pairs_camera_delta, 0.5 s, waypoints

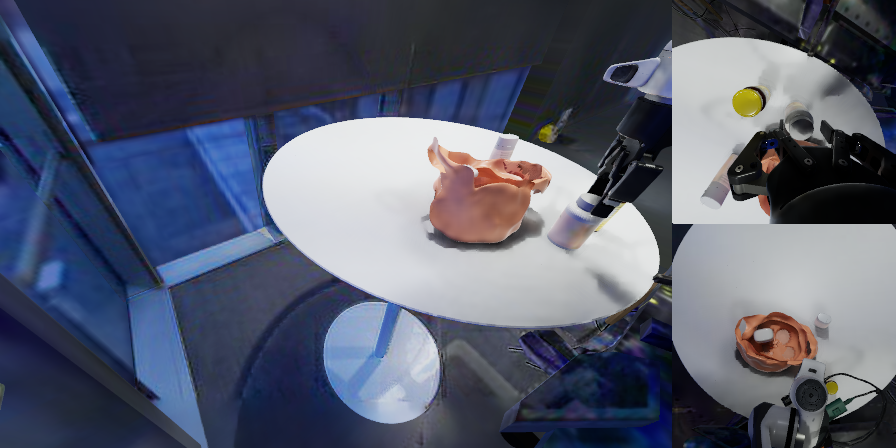R 448 -36 458, -3 78 63, -53 52 -67, 67. Camera 342, 3 -77 -63

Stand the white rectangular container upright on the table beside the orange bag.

position x=-48 y=-82 z=-33 rotation rx=+0.6 ry=+4.4 rz=+3.4 grip=+11
